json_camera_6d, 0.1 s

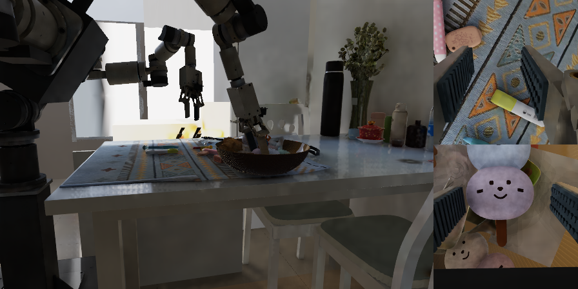R 114 16 758, 32 91 26, 31 16 -94, 61. L -89 -105 1014, 5 96 -26, -69 -15 -71, 35. Camera 214, 0 -99 -17
{"right": {"position": [0.114, 0.016, 0.758], "rotation": [0.894, -0.384, 0.229, 0.309, 0.160, -0.938], "gripper": 0.061}, "left": {"position": [-0.089, -0.105, 1.014], "rotation": [0.720, -0.215, -0.660, -0.692, -0.150, -0.706], "gripper": 0.035}}

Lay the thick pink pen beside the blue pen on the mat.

{"right": {"position": [0.114, 0.010, 0.757], "rotation": [0.895, -0.384, 0.228, 0.308, 0.161, -0.938], "gripper": 0.062}, "left": {"position": [-0.079, -0.096, 1.014], "rotation": [0.713, -0.239, -0.659, -0.695, -0.122, -0.708], "gripper": 0.034}}
